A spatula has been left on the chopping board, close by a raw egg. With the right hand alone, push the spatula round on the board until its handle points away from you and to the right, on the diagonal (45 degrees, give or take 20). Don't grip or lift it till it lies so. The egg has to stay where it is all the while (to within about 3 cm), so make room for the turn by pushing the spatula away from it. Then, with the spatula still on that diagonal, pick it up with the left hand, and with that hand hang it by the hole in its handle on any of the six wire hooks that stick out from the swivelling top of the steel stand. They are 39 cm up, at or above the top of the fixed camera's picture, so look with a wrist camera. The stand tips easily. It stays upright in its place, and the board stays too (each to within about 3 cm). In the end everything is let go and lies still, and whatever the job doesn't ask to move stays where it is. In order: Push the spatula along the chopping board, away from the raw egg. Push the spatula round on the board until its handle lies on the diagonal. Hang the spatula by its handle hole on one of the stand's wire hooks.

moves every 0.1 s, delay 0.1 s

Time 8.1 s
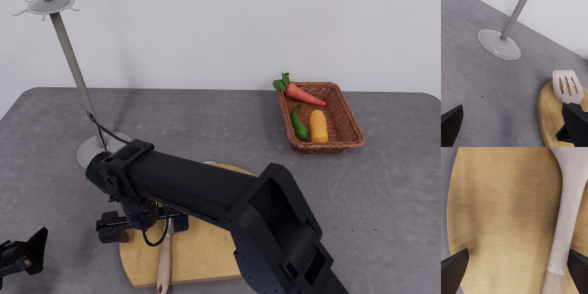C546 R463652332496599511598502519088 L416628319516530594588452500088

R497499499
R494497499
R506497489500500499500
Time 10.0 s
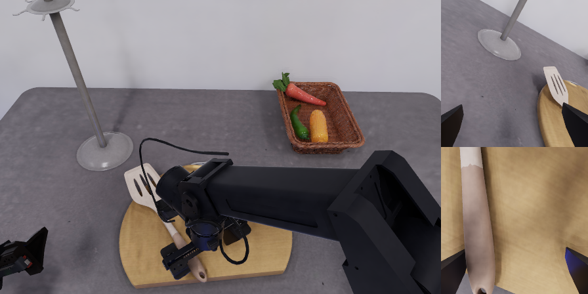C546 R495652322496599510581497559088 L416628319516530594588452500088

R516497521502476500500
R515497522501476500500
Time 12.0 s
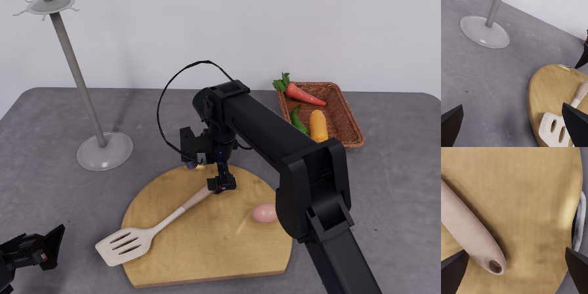C546 R496651372487599506484492598088 L424626321525539589591458493088

R498500497499497501500 L531485516494513513500
R504487492497498500500 L530488515494513512500
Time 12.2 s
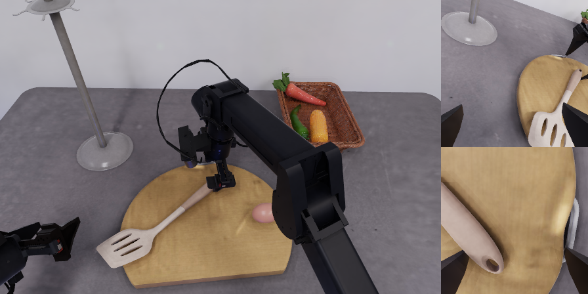C546 R495651373486599506481491598088 L431623324529545584593465486088

R509473489496498499500 L528491514494513512500
R508474488496499499500 L519496509495509509500
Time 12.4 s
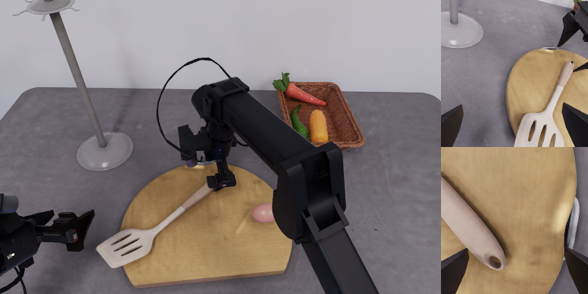C546 R496648372486599506480492598088 L437621327533551580593471479088

R514478485496500499500 L518497508496508508500
R521477483496502499500 L519498508495509509500
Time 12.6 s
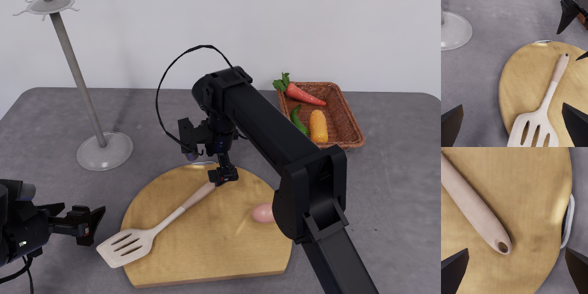C546 R497644370488599504480494598088 L441620329535555576593475474088

R523469486498503500500 L521498509495510509500
R528476487500504501500 L520499509495509508500
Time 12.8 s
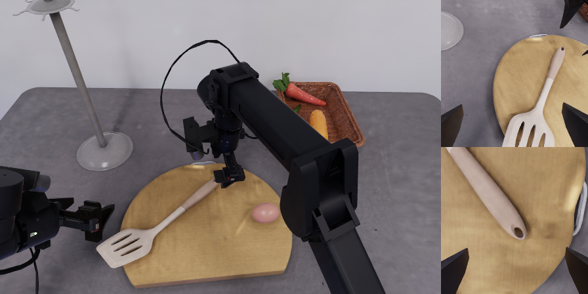C546 R501640367489599502481496598088 L445619331537559572593479470088

R532486483499505501500 L520500508495509508500
R534488486501506502500 L520500509495509508500
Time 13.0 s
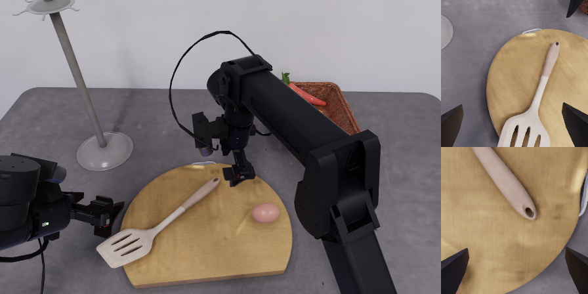C546 R507636364489599501484497599088 L449619332538563568592482465088

R522490492502504503500 L513501506496507506500
R521490491502504503500 L513502505496507507500
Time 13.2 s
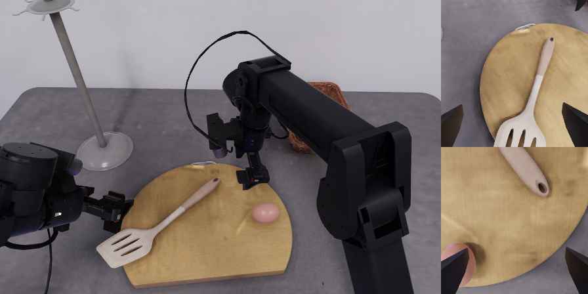C546 R513634361489599502489497599088 L452619334538567564591485461088

R526491487502505503500 L518503506495508507500
R532488484502506502500 L521503508495510508500
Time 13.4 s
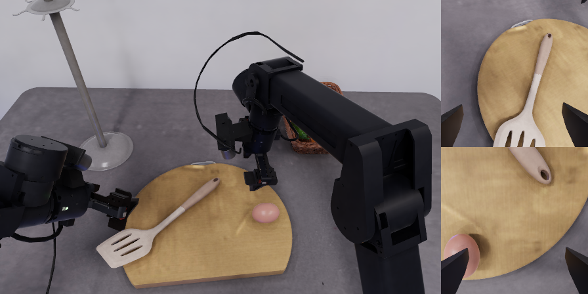C546 R517634359489599503491496600088 L455619335538570560590488457088

R524489491502505502500 L514503505496507506500
R522491490502504502500 L514504504496507506500
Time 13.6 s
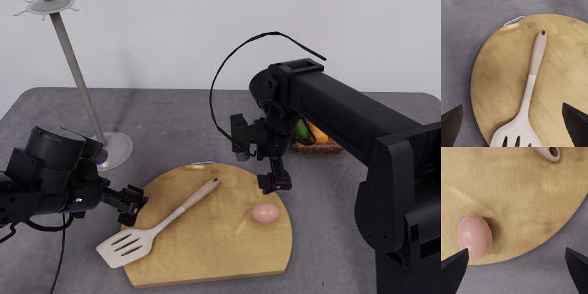C546 R524632357488599505496495600088 L458619337538573556588491453088

R527491487501505502500 L518505506495508507500
R533488485502506503500 L521505508494510508500
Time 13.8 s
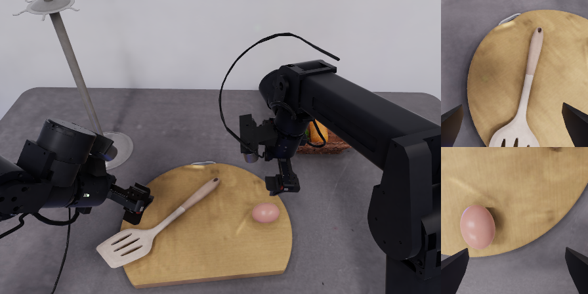C546 R528631355488599506499494600088 L461619338538576553586493449088

R524490489502504502500 L514504505495507506500
R522491488501504502500 L514505504495508506500
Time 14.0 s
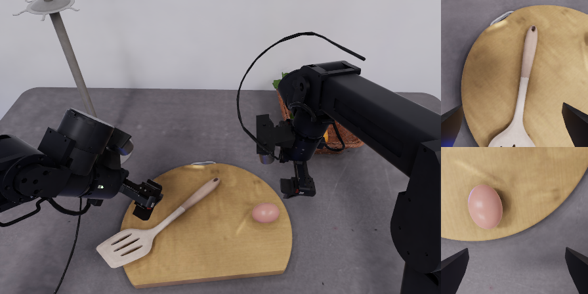C546 R535629352488599508505493600088 L465620340537579549584495445088

R527491486501505502500 L518506505495509507500
R534489484502506503500 L521506506494510507500
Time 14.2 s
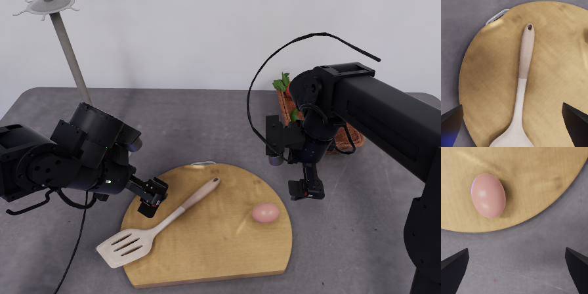C546 R539628350488599508508493599088 L467620341536581545581497442088

R523491488502504502500 L514505503495508506500
R521491488502503502500 L511505502496506505500
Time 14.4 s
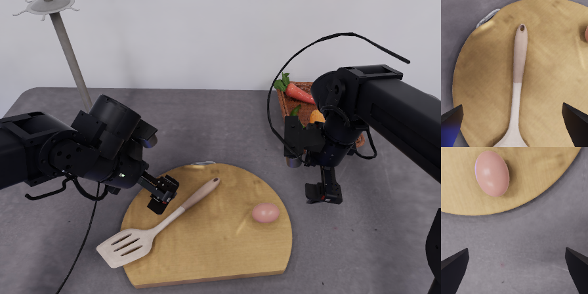C546 R546627348487599510513492599088 L471621343535584541578498438088

R526491486501504502500 L512506502496506505500
R534488484502506502500 L513506503495507505500
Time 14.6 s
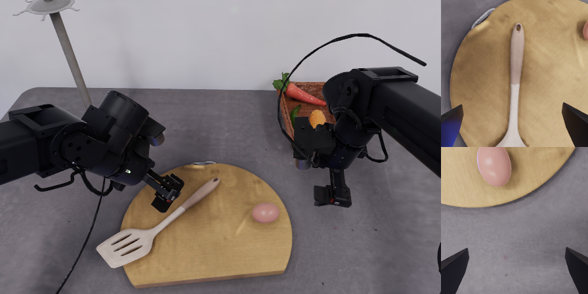C546 R550626346487599511515491598088 L473621343534586539576499435088

R522491487501504502500 L509505501496505504500
R521492486501503502500 L504504499497503502500
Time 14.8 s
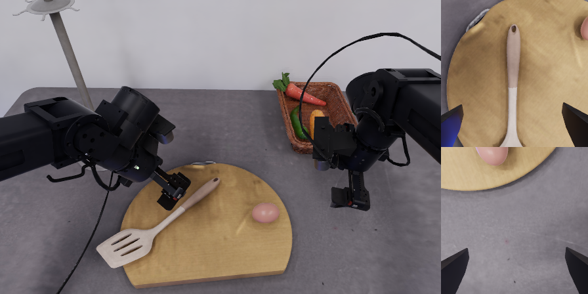C546 R556624344488598514520489597088 L475622344533588536574500433088

R526492484501504503500 L502504498
R533490482501506502500 L501503499
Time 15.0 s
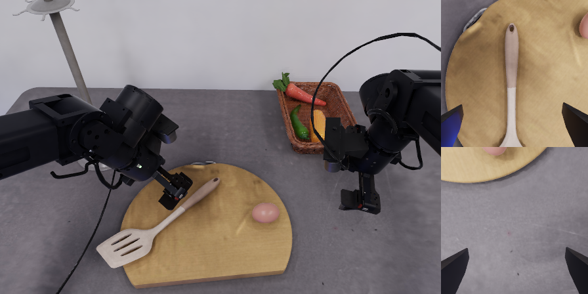C546 R560623341487598514523489597088 L476622344532588535573500432088

R521492486501503502500 L501503499
R520492485501503502500 L501503499
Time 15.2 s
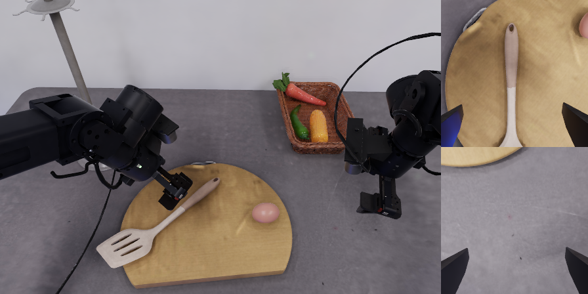C546 R567621339488598516527488595088 L476622344532588535573500432088

R522491485501503503500 L501503499
R525491484501504502500 L501502499
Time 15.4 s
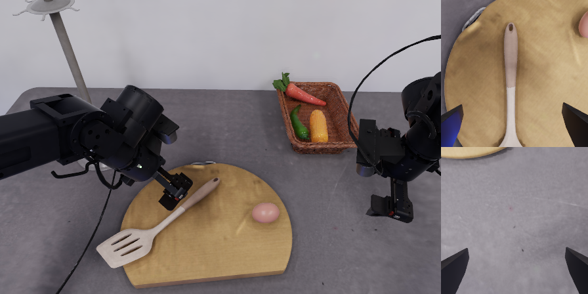C546 R571620337487598517530488595088 L476622344532588534573500431088

R519493486501503502500
R510494490
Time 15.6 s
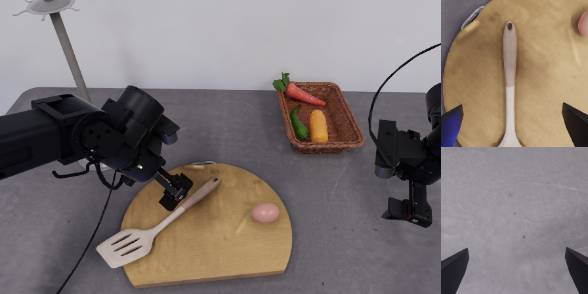C546 R577619334488598518533487593088 L476622344532589533573500431088

R508495492501501502500
R507495492
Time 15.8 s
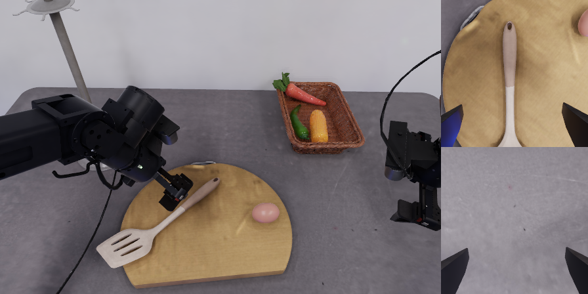C546 R579619333488598518535487593088 L476622344532589533572499431088

R508494492501501502500
R505495493
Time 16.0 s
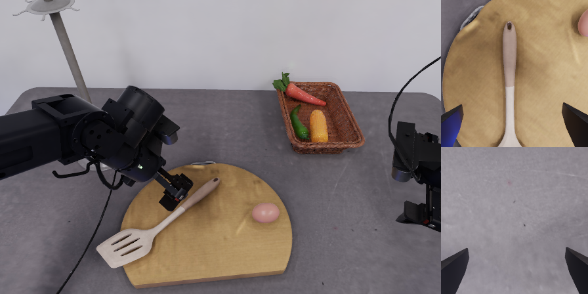C546 R581618332488597519536487592088 L476622344532589533572499431088

R504495494501501502500
R503494495
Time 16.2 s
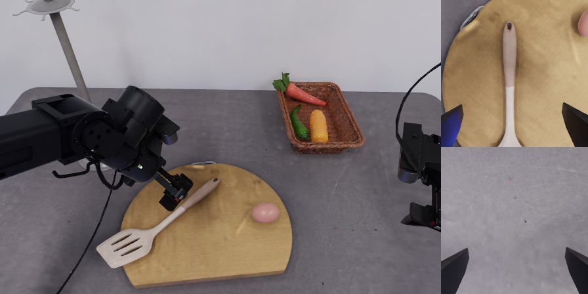C546 R583618331487597519537487592088 L476622344532589533572499431088

R503494494
R504494494501500501500
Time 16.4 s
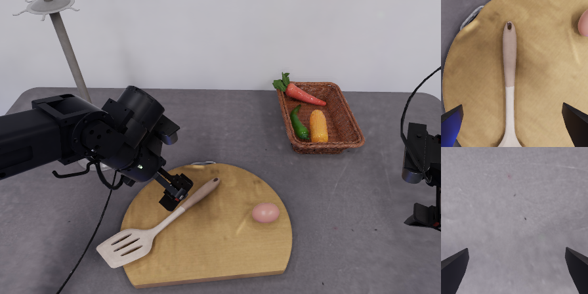C546 R584618331487597519538487592088 L476622344532589533572499431088

R502495495
R499496497
